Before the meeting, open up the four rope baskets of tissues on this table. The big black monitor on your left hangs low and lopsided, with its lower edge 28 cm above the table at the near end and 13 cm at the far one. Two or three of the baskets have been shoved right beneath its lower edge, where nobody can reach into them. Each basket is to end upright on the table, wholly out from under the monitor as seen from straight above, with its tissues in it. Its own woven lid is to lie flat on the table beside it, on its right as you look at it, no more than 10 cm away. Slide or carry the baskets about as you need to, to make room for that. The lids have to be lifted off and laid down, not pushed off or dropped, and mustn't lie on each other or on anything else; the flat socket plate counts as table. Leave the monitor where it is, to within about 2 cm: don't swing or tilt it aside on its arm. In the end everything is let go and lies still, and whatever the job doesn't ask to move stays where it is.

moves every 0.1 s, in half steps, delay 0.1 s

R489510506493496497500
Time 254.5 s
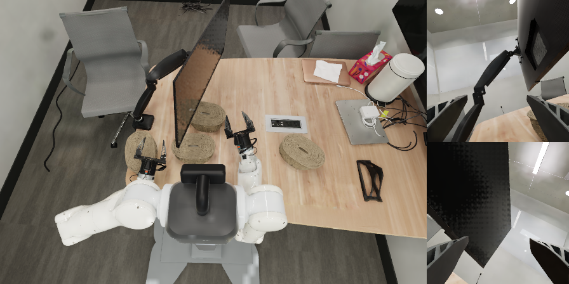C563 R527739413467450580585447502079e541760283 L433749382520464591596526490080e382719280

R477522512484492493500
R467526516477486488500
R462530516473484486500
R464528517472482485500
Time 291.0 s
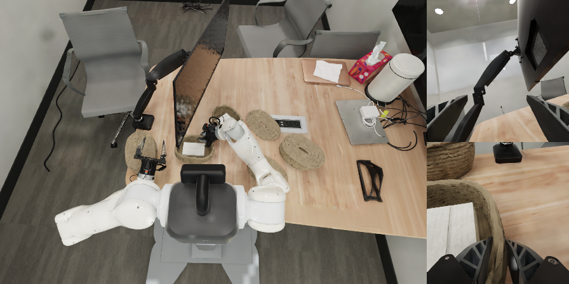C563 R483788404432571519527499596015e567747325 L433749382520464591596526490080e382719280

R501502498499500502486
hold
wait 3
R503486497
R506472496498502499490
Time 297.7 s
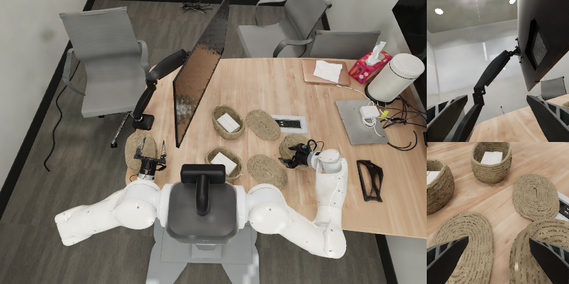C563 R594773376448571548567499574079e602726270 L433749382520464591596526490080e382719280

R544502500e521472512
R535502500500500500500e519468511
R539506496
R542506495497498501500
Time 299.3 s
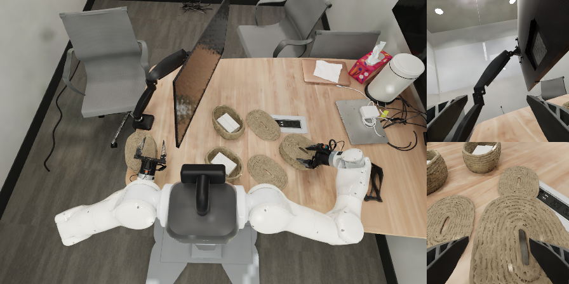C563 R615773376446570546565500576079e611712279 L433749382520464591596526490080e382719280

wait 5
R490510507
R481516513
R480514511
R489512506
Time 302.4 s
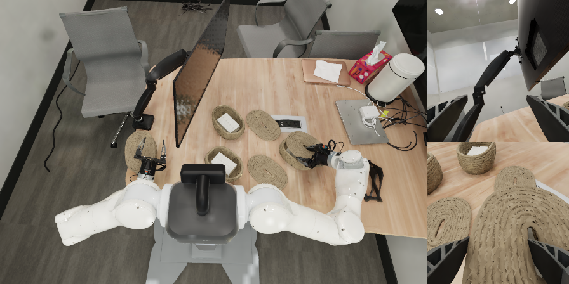C563 R616774377447569550569500572070e611712278 L433749382520464591596526490080e382719280

R570496490505530509490
R570498490503530508490
R572500491502532505490
R572500491502534505490
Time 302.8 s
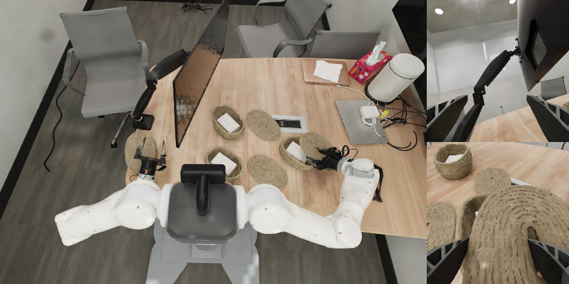C563 R630773375455565562582503557070e609714276 L433749382520464591596526490080e382719280

R570502490500532504490
R573504489500532504490
R572508491498532504490
R570512490497530501490
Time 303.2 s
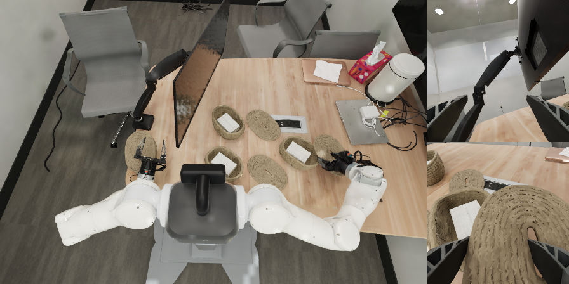C563 R644774373469564571593506536070e609716275 L433749382520464591596526490080e382719280

R566520490497528501490
R561530490496528500490
R551548490495526498490
R540556489495524496490
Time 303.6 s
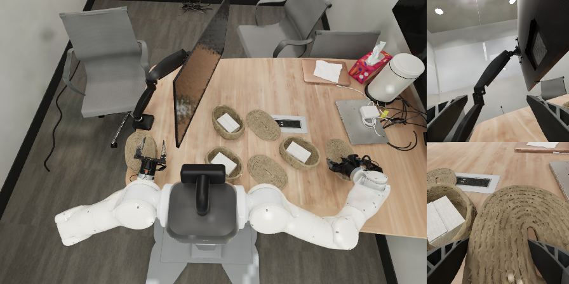C563 R657779371483565574598506517070e608718276 L433749382520464591596526490080e382719280

R526564490493520497490
R519560493493516497490
R510540498497510497490
R506534496497508497490
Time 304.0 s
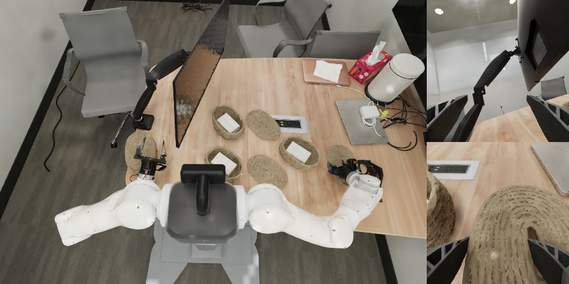C563 R663790370495569573600504503069e606721277 L433749382520464591596526490080e382719280

R505532498497508497490
R501532498497506497490
R501528498497504497490
R502520501
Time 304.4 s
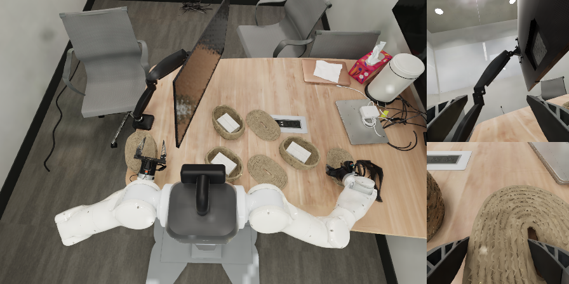C563 R663796369500570571600501498069e605724277 L433749382520464591596526490080e382719280

R502516501
R501516498
R501516498498502499490
R500516500
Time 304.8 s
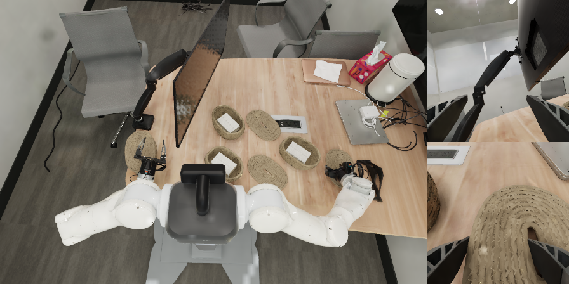C563 R664799369501570571600501498069e605725278 L433749382520464591596526490080e382719280

R500516500
R500512500500500500514
R500506500500500500505
hold
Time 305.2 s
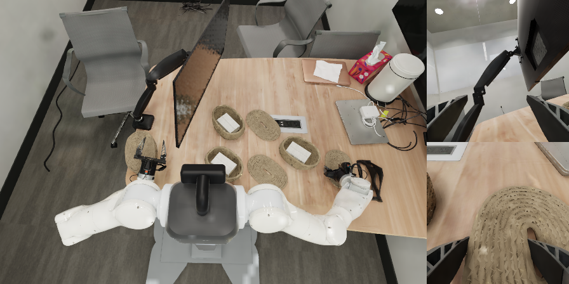C563 R664801369501571571600501497073e604726279 L433749382520464591596526490080e382719280

hold
hold
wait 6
R501486498 L487508499492496499500
R501468498 L473516497482494496500
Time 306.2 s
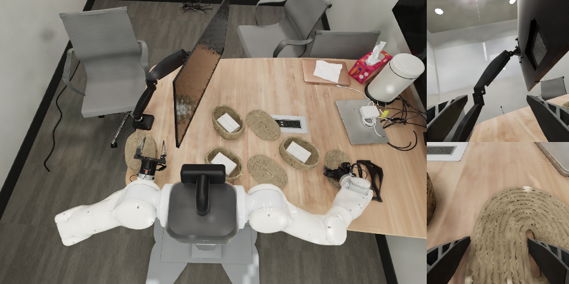C563 R664801369501571571600501497075e604726279 L432750382519465592596526490080e381718281

R502444496 L465522495475492493500
R502426495 L463524494468490492500
R501424487 L468522494467490492500
R500424485 L472520494468490492500
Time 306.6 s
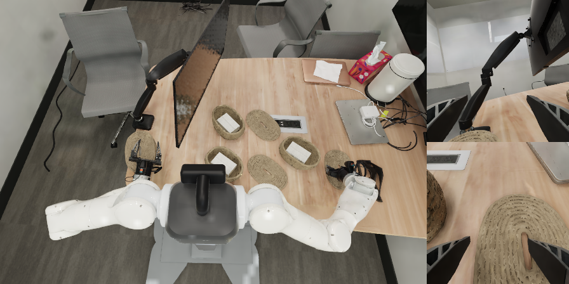C563 R663792367501571570600501497075e605722273 L424755382511483598598519493080e377708285

R499424482 L472520494468490492500
R499426482 L472520494467490492500
R499426482 L476516496467490492500
R499428482 L476516494468490492500
